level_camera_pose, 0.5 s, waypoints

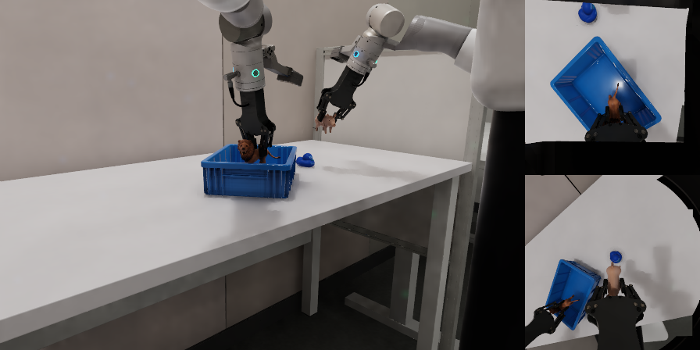R 164 84 993, -40 86 32, 90 30 31, 29. L -8 137 813, 10 94 31, 72 15 -68, 22. Camera 219, 0 23 97, 100 -1 0
R541521498460586532590530531029 L498534453510594531572515432022

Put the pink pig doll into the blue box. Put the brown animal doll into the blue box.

R541521498460586532590530531000 L498540453510595531572515433000
